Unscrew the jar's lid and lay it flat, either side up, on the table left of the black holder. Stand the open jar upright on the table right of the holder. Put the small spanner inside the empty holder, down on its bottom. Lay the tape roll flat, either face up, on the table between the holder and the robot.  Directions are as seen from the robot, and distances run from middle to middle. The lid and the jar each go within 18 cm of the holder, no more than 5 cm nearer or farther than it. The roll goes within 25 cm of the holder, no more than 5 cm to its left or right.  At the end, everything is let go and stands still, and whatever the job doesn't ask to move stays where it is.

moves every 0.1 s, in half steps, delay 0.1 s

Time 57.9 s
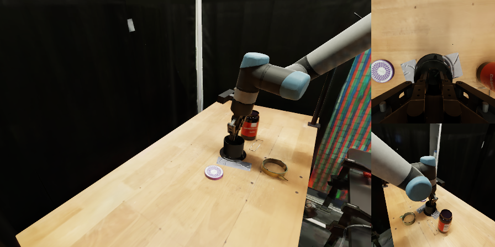C528 R545597400489599509562500578019

R501532496
R503524495
R503518495
R503514495500500498514
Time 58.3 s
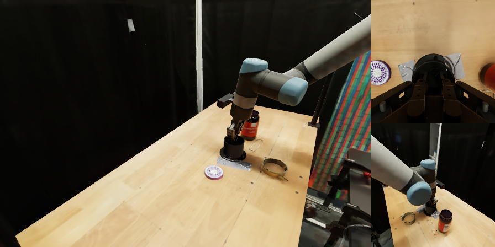C528 R545601400489599509562500578019

R503510495500500498506
R503508495500500498506
R503504495500500498506
R501492496500500498506
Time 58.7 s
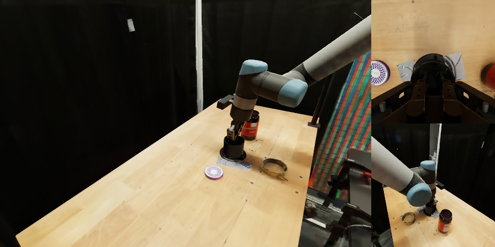C528 R545602400489599509562500578024

R501478496
R501466496
R499456496
R500454498
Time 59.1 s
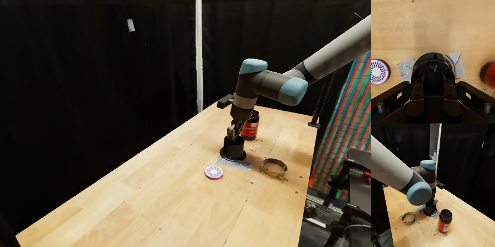C528 R545602400490599508562500578025

R500450498500500502540
R498448498500500502540
R498446498500500502540
R498444498500500502540
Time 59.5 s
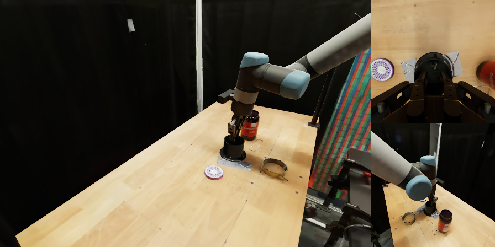C528 R545596399490599508562500578029

R498444500502500500540
R498456500502500500539
R498468500502500500525
R500478500500500500520
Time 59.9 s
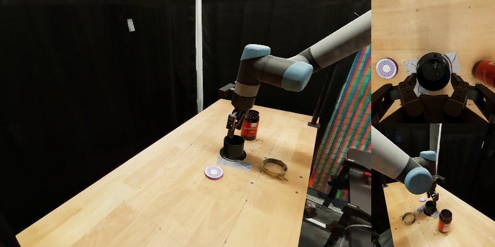C528 R545591399490599508562500578065

R500486498500500500516
R500490498500500500506
R498492498
R498494500
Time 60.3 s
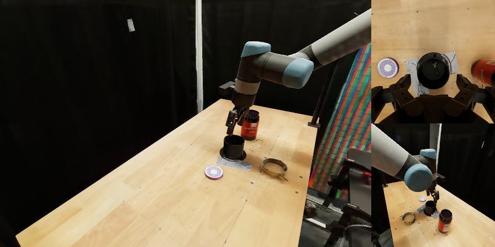C528 R545589399490599508562500578085

hold
hold
hold
hold
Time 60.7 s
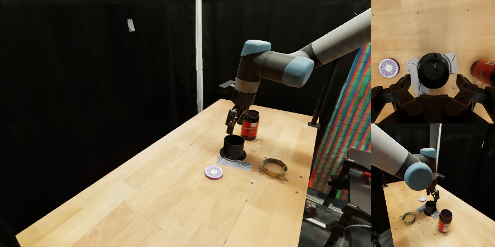C528 R545588399490599508562500578085

hold
hold
hold
hold
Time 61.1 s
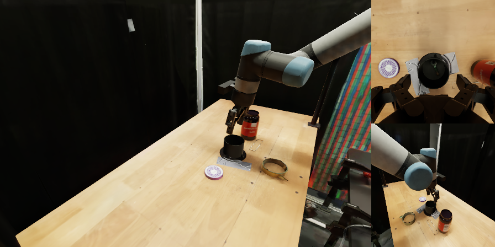C528 R545588399490599508562500578085

hold
hold
hold
hold
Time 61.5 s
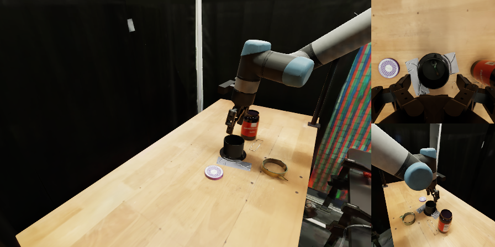C528 R545588400490599508562500578085

hold
hold
hold
hold
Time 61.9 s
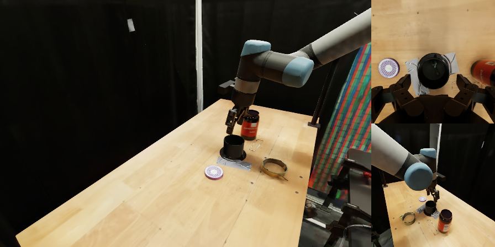C528 R545588400490599508562500578085

done
